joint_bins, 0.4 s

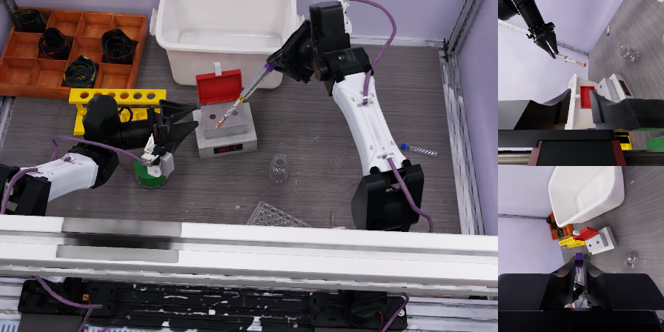R joints 16 97 102 -44 -12 53, 426 -112 304, 68 42 -61, -22 -68 -70, 14. L joints -19 83 37 42 57 72, 330 58 226, 23 -97 -4, -37 -5 -93, 39. Camera -391 -88 1284, 50 2 -87, 5 -100 0

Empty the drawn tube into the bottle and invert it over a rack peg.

129 129 131 125 129 128 35 127 173 128 206 155 198 119
